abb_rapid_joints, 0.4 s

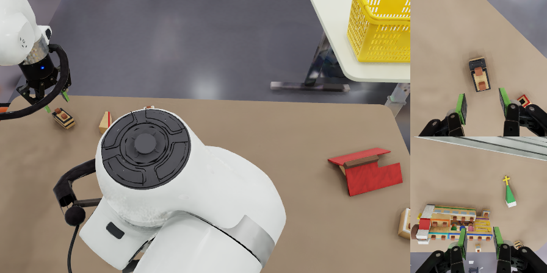R joints 21 -18 41 -128 1 128 -130, 258 67 245, 27 14 -95, -22 97 8, 43. L joints -7 23 10 -97 -6 121 -42, 664 421 90, 0 -1 -100, 75 -66 1, 53. Camera 12 -32 778, 62 3 -78, 4 -100 0
T_ROB_R: MoveAbsJ [21.3,-18.4,40.5,-127.5,1.1,128.3,-129.6], vmax, fine, tool0;
T_ROB_R: g_MoveTo 43.3;
T_ROB_L: MoveAbsJ [-7.4,23.4,10.3,-97.0,-5.9,121.5,-42.2], vmax, fine, tool0;
T_ROB_L: g_MoveTo 52.5;

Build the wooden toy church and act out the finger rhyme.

T_ROB_R: g_MoveTo 44.0;
T_ROB_L: MoveAbsJ [-7.7,25.3,10.9,-95.7,-5.6,121.9,-45.0], vmax, fine, tool0;
T_ROB_L: g_MoveTo 51.9;
